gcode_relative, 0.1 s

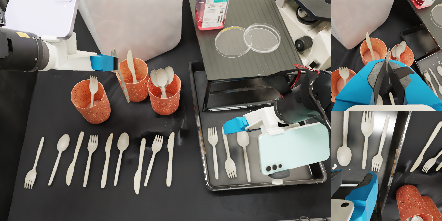R 260 -192 97, 21 25 -94, -14 96 23, 45. L 377 100 251, 49 -43 -76, -41 -88 23, 3. Camera 3 -7 715, 46 -1 -89, -7 -100 -3

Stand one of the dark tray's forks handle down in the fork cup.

T1 G91 G1 X-0.3 Y-5.0 Z-12.5 A-1.5 B0.4 C-1.4 S45.3
T2 G91 G1 X8.6 Y20.0 Z0.6 A3.7 B-0.4 C2.3 S0.0
